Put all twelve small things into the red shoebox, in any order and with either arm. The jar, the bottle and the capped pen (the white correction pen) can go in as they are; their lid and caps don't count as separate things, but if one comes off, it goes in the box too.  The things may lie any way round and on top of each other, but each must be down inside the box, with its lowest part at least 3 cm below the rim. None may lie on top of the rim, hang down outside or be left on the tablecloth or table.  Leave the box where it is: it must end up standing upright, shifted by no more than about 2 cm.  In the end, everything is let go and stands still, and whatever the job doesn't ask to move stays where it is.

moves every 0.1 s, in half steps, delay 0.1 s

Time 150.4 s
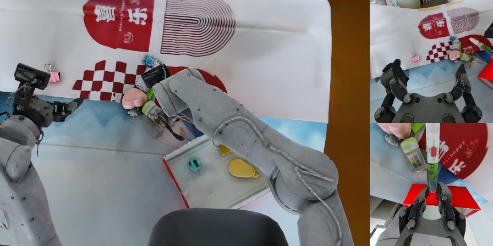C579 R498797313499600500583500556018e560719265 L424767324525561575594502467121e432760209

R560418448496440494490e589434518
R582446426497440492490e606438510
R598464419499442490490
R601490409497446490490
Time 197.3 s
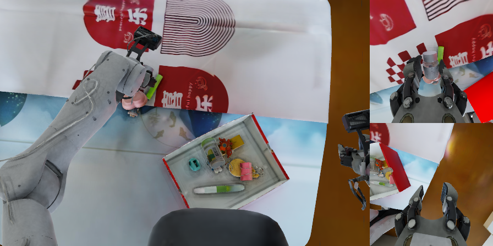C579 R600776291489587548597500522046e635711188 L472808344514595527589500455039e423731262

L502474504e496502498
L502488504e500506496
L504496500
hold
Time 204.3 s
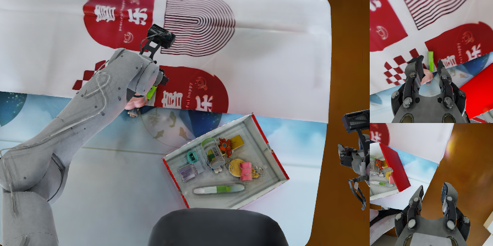C579 R600776291489587548597500522046e635711188 L480806344516595527588499452031e426726266

L498550494
L500556496500500502500
L498546498
L498536498
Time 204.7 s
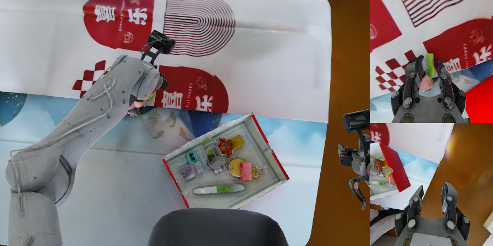C579 R600776291489587548597500522046e635711188 L480816343515595527588499453031e429728265

L498524500
L500518498
L500510500502500500470
L500504500502500500470
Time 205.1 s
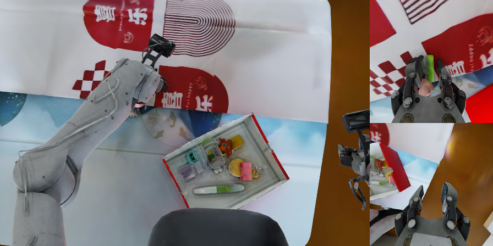C579 R600776291489587548597500522046e635711188 L480820343515595527588500453024e431730265

L498502500500500500483
L498500500500500500486
L500500500500500500486
L500500500500500500486
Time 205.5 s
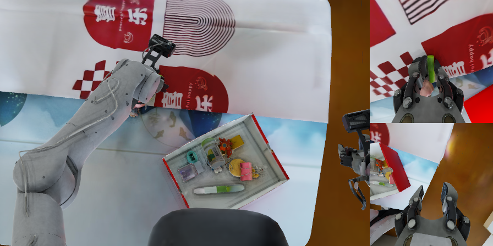C579 R600776291489587548597500522046e635711188 L480820343515595528588500453015e431730265

L500484500
L500468500
L500444502
L502426504
L504436506
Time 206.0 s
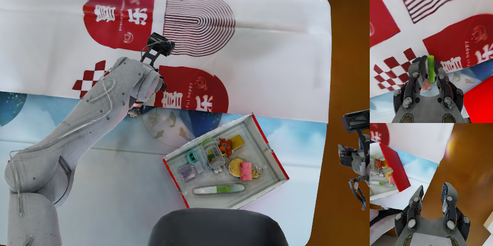C579 R600776291489587548597500522046e635711188 L480813342515595527588500453015e427728265

L504452506e488494499
L502476502e496502498
L504490502
hold
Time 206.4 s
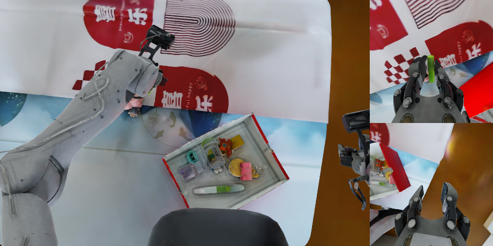C579 R600776291489587548597500522046e635711188 L480806343515595528588500452015e424726265

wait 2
L502480498
L502464498500502500490
L513434483496518494490
L523414464493530487490
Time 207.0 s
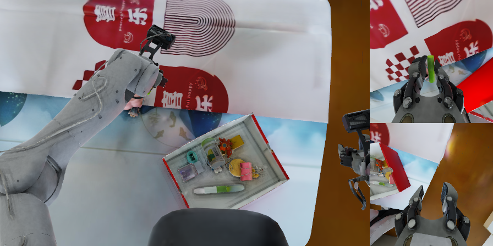C579 R600776291489587548597500522046e635711188 L481801341516595526587499450015e422725265

L539418437493534485490
L551434409493536485490
L560460390491536487490
L560478384491530489490
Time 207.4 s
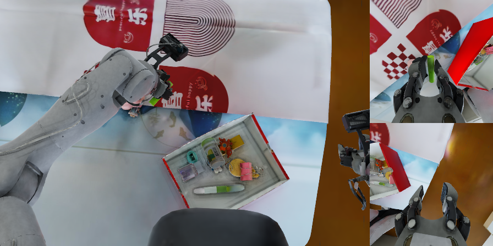C579 R600776291489587548597500522046e635711188 L489787326530594514571487431015e414722263

L563492380491530491490
L563498378489530491490
L563502376487532491490
L563502376489532491490
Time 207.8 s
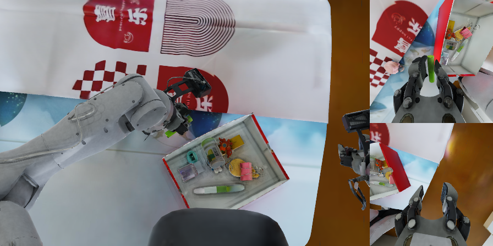C579 R600776291489587548597500522046e635711188 L502784303538592500554478419015e412725260

L563506376488530493490
L563510376488530493490
L563524378486534493490
L561538380484536493490
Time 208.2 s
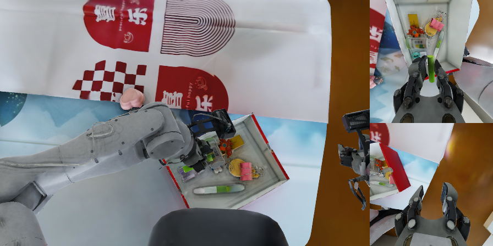C579 R600776291489587548597500522046e635711188 L515786278541590484534469411015e416729259

L549564401482536495490e548522505
L538584422480538495490e556522506
L517586459488524499490
L507578482494510500490
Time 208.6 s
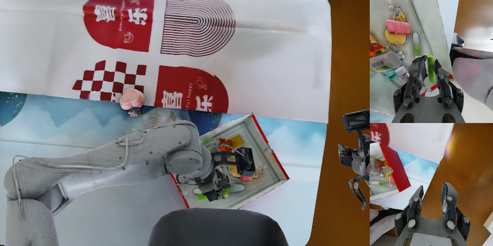C579 R600776291489587548597500522046e635711188 L524799260539585463508457410015e425734260

L500562494
L500548496
L500534498
L500528498
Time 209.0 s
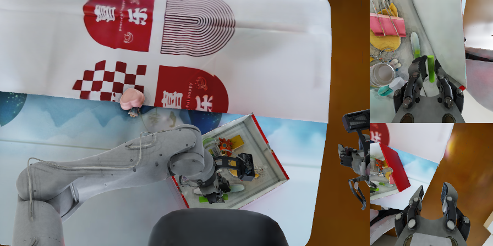C579 R600776291489587548597500522046e635711188 L525810259538584461506456410015e429737258

L500514498500500500514
L500504498500500500513
L500500498500500500510
hold
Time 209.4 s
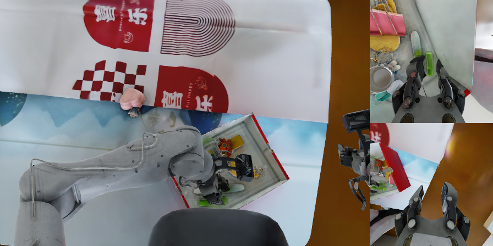C579 R600776291489587548597500522046e635711188 L525813259537584461506456411026e430738258

hold
hold
L500484500
L500464500
L497430508502486502540
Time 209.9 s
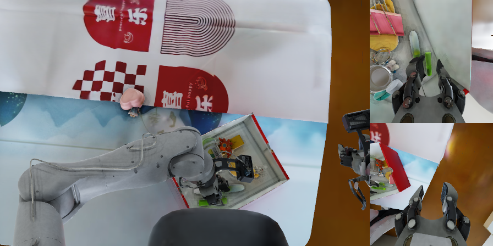C579 R600776291489587548597500522046e635711188 L525811258537584460506455411026e429738258

L493406516506474502540
L482404529512458505538
L473412538515446509519
L456432551515442511508
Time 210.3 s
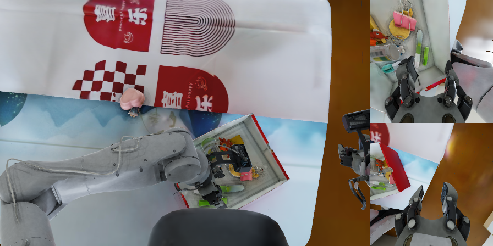C579 R600776291489587548597500522046e635711188 L522795262541588475531461413073e420734258

L448448560513442511500
L432472577511442513500
L424488587509442513500
L417506596509442515500
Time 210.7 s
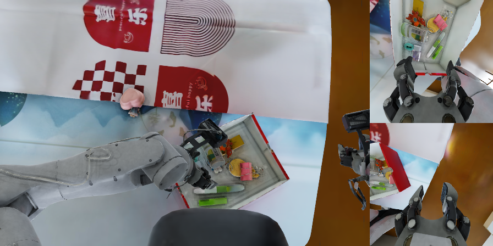C579 R600776291489587548597500522046e635711188 L510786276538593501569473433077e411730255

L415518598507446515500
L413524600503446516500
L411526600501444516500
L413526600501452514500
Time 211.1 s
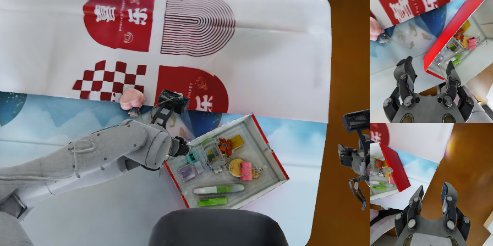C579 R600776291489587548597500522046e635711188 L492790296523596517593484466077e406728254

L413528602501458512500
L413530600499456512500
L417534596499452514500
L434538580497458512500e537516513
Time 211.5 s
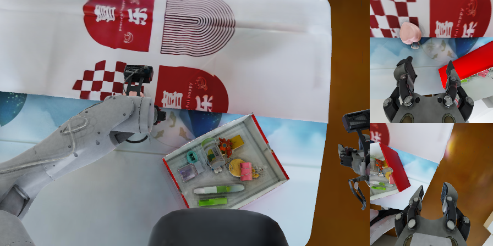C579 R600776291489587548597500522046e635711188 L474797316507597522600494498077e407728255

L447540564497466510500e539522511
L469538536498482504500
L485534517
L496518506
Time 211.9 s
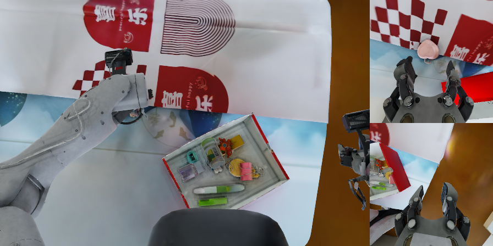C579 R600776291489587548597500522046e635711188 L465804327497598522599500516077e413730257

L498506500
hold
hold
L498516504498506498500
L491534509498512498500
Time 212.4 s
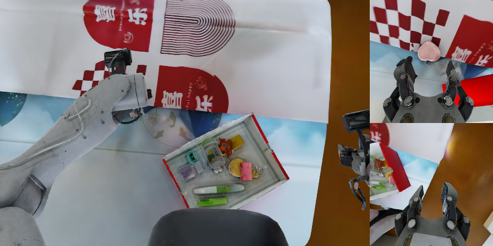C579 R600776291489587548597500522046e635711188 L464806328497598521599499515077e414732256

L490548505498510500500
L496552500498508502500
L500544496
L500534496e517522489
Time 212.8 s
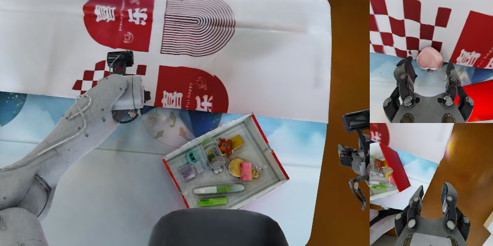C579 R600776291489587548597500522046e635711188 L463815329499598521600499508077e416734256

L498522498e513520489
L502518496
L500510500500500498460
L500504500500500498460
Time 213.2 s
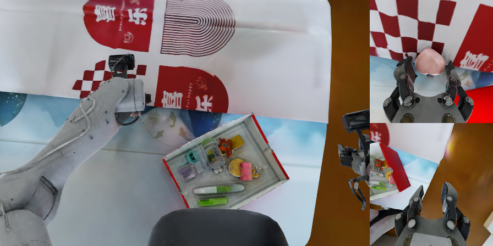C579 R600776291489587548597500522046e635711188 L463819328499598521600499508076e419737254

L498500500500500500460
L498500500500500500460
L498500500500500500460
L500484498
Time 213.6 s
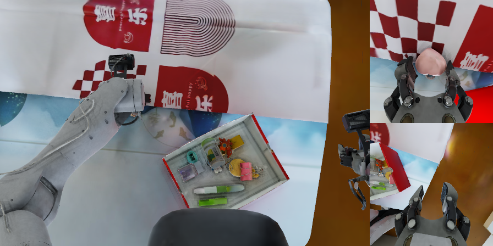C579 R600776291489587548597500522046e635711188 L463820329499598521600499508074e418737254

L500468498
L500444502
L500428506
L501438508
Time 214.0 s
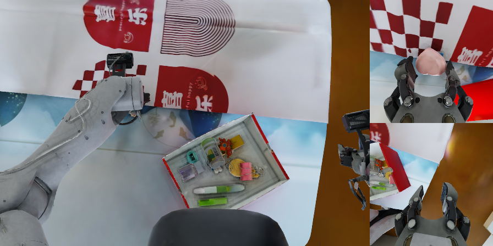C579 R600776291489587548597500522046e635711188 L463812328499598520600499508074e416735255

L502456506
L500478502
L500490502
hold
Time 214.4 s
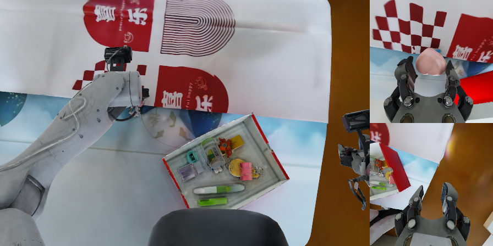C579 R600776291489587548597500522046e635711188 L463805328500598521600499508074e413731256

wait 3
L500480500
L502464498498504500490
L515436485498524500490
L528418468496540502490
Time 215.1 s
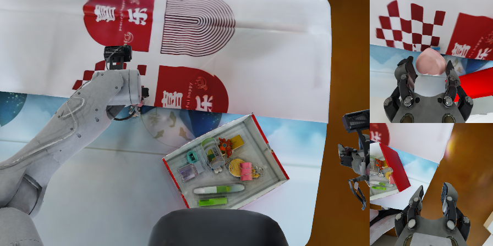C579 R600776291489587548597500522046e635711188 L464800327500598519600499504074e412729257

L550424441496546502490
L566436422496550502490
L575462403494546502490e493466516
L579476401496540502490e505470520
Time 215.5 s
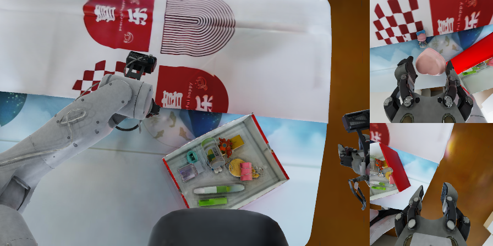C579 R600776291489587548597500522046e635711188 L474786313505599514596499472074e408723259

L580490397496540504490
L582496396496540502490
L584502394496538502490
L582504394496536504490e552488534
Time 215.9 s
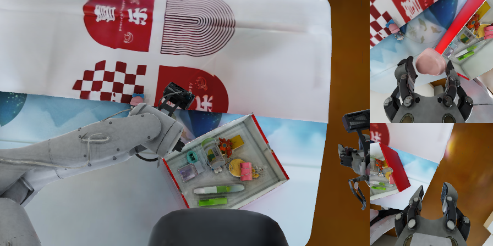C579 R600776291489587548597500522046e635711188 L490784293506599509585500447074e412720263

L582516394496540504490e564486537
L579524401498544506490
L569548411496548506490
L557566426496552506490
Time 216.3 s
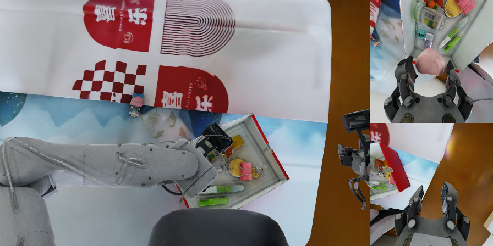C579 R600776291489587548597500522046e635711188 L507788272505600505565500424074e425720268

L531576454496534506490e550508508
L516574475498518504490e534500506
L500558498500506502490
L498546498
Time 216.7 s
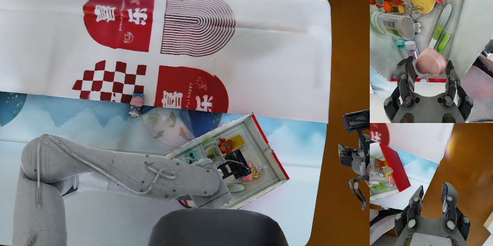C579 R600776291489587548597500522046e635711188 L513802264504600502547500412074e434723270

L498536498
L500528498e512494505
L502514498500500500514e511484511
L500504504502502502513
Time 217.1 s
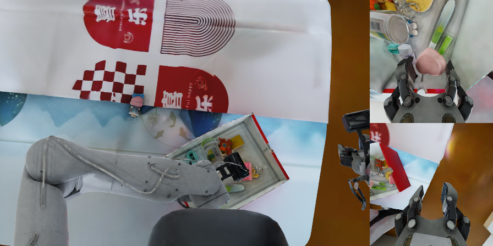C579 R600776291489587548597500522046e635711188 L513809263504600501547499412074e435724269

L502500504500500500510
hold
hold
hold
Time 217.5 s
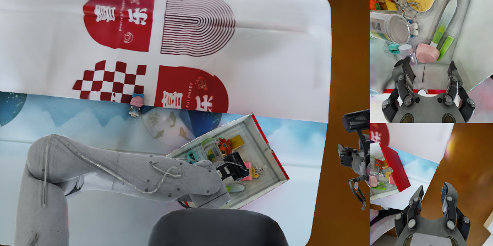C579 R600776291489587548597500522046e635711188 L513809264503600501547500412085e436723270

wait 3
L500484500
L500466500
L491440511502492498471
L484422523504484496471
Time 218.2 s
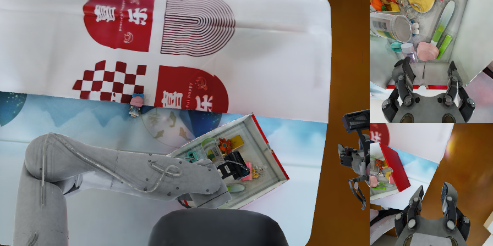C579 R600776291489587548597500522046e635711188 L513805264503600501548499413080e435720271

L464426554504472494482e447448510
L446438578504464494500e430448503
L431458599506464496500
L429472601506468494500
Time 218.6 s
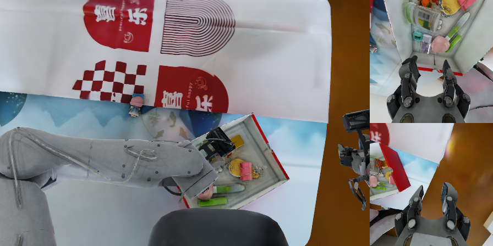C579 R600776291489587548597500522046e635711188 L504792276506600505565500424057e424712272

L424486603506470496500
L422494605504470496500
L424500605504470496500
L422502605506470496500
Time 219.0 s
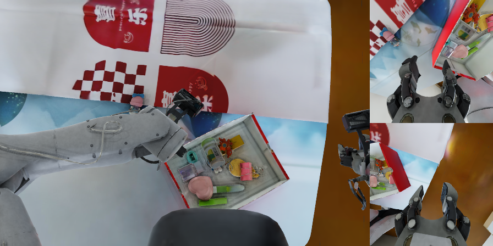C579 R600776291489587548597500522046e635711188 L489789296508599510580500440057e412709268

L423514601506468498500
L423522599504466498500
L429544589504462496500
L436560582508458497500
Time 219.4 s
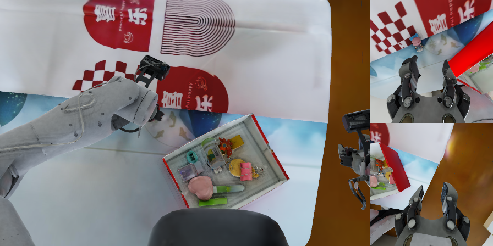C579 R600776291489587548597500522046e635711188 L474792318507598516592500460057e407710265

L454574551504466500500
L474578526502476500500
L491562509500488500500
L496546500
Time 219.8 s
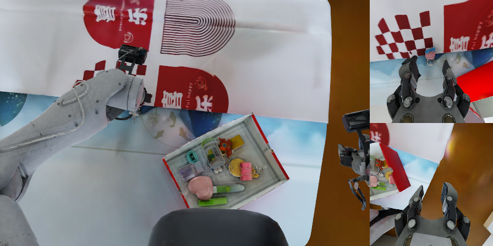C579 R600776291489587548597500522046e635711188 L466805328504598521598500480057e410716264

L502522500e506520494
L500508498e501514492
hold
hold
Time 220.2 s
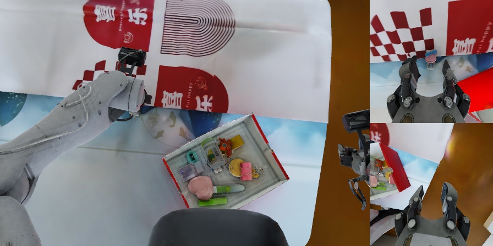C579 R600776291489587548597500522046e635711188 L466809328504598521598500481057e412720263

hold
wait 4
L500514498
L498528498
L498538496
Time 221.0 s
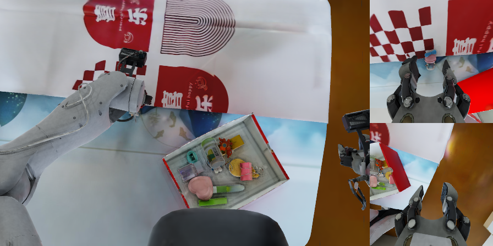C579 R600776291489587548597500522046e635711188 L466811328504598521598500481057e412721263

L498540496
L498534496
L496526498
L498518500
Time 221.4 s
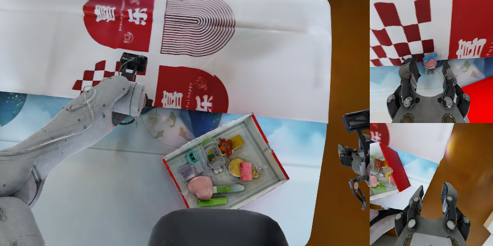C579 R600776291489587548597500522046e635711188 L466818327504598520598500481057e414724262

L498514498
L498508498500500498460
L498504500500500498460
L498502502500500500460
